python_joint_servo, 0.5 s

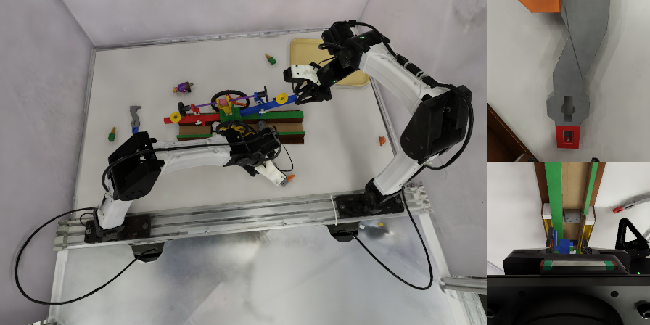R joints 18 98 85 -62 -35 -65, 316 -194 190, 2 61 -79, -100 4 1, 36. L joints -72 125 93 -33 -4 72, 172 -81 48, 19 -36 -91, -56 72 -41, 32. Camera -145 5 885, 36 -2 -93, -9 -100 -2
right.servo_j([0.322, 1.716, 1.482, -1.075, -0.606, -1.126])
right.gripper.move(0.036)
left.servo_j([-1.257, 2.186, 1.621, -0.582, -0.063, 1.255])
left.gripper.move(0.032)

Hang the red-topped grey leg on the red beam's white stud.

right.servo_j([0.344, 1.738, 1.451, -1.009, -0.574, -1.092])
right.gripper.move(0.037)
left.servo_j([-1.243, 2.229, 1.661, -0.547, -0.044, 1.252])
left.gripper.move(0.031)
